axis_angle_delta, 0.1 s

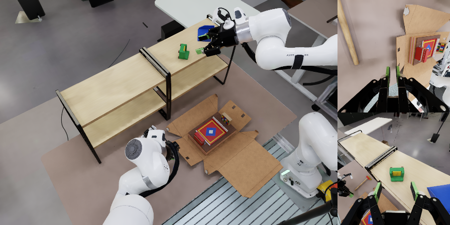R 586 -189 416, 66 59 -48, 66 -75 0, 78. L 357 107 97, 1 -50 -86, 3 -86 50, 19. Camera 9 392 1150, 44 -32 -84, -60 -80 0

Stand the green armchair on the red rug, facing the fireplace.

right position: 0.5 0.3 -0.7; gripper: 7.9
left position: 0.0 0.0 0.0; rotation: 0.52 -0.38 0.76 0.6; gripper: 0.0
